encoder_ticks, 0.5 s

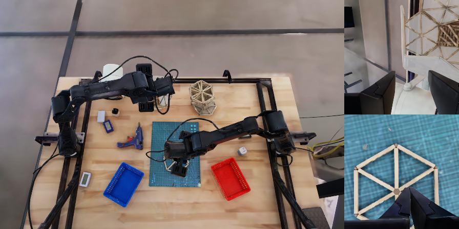R joints 8 120 83 -35 8 20, -35 -6 37, 10 33 -94, 97 -25 1, 0. L joints 17 109 100 -72 -42 18, 221 124 216, 67 7 -74, -74 -2 -67, 33. Camera -305 15 1054, 42 0 -91, -1 -100 0
2136,3414,2990,1650,2134,2276,0,2237,3289,3191,1227,1575,2251,33

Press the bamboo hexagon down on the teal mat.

2157,3438,2995,1666,2141,2296,0,2237,3289,3191,1227,1575,2251,34
